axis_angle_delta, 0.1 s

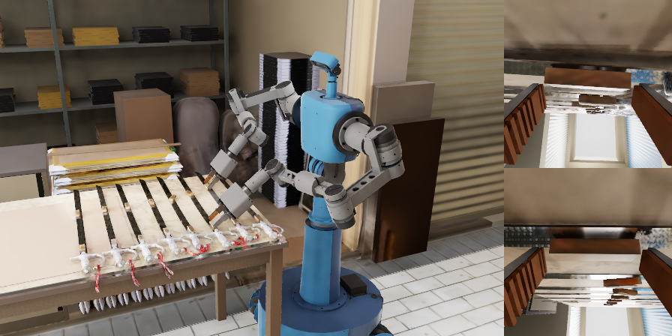R 452 -221 22, 65 0 -76, -1 100 0, 57. L 533 147 29, 78 0 -62, -2 100 -2, 53. Camera 950 1673 806, -32 -88 -34, -94 35 0

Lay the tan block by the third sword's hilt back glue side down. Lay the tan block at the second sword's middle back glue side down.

right position: -0.1 0.0 0.0; rotation: 0.99 0.12 0.11 0.1; gripper: 6.3
left position: 0.1 0.0 0.0; rotation: -0.44 0.44 -0.78 0.1; gripper: 5.5
